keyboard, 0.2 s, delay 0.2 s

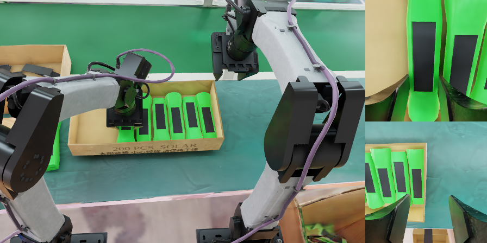R 169 530 520, -4 89 45, 100 0 9, 57. L -97 669 440, -6 90 44, 100 2 8, 40. Camera 718, 8 82 57, 100 -9 0

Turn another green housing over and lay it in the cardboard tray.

L> x12
